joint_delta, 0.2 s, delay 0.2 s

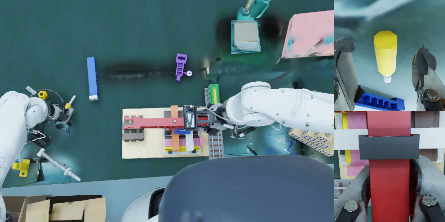R joints 16 -51 -41 -104 -16 -18 24, 366 -68 141, 3 51 -86, 100 -6 0, 28. L joints 34 -39 -15 -58 -154 23 40, 472 411 22, 23 -15 -96, 54 84 0, 47. Camera 170 52 1050, 26 -2 -97, -7 -100 0

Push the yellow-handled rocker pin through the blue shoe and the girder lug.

R500500500500500500500472 L501490503516504504494495
